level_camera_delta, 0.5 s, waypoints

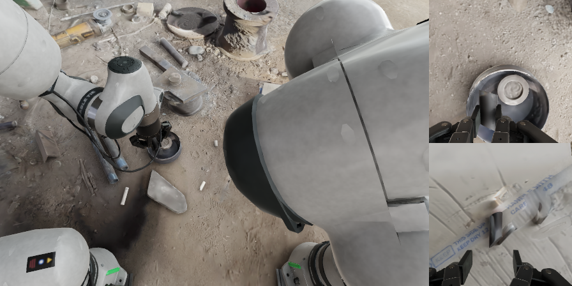R 370 662 402, 0 100 0, 69 0 -72, 56. L -176 702 384, 0 100 -1, 85 0 52, 23. Camera 759, 3 87 49, 100 -4 0

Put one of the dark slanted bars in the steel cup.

R500500500500500500499 L502518501501500501477
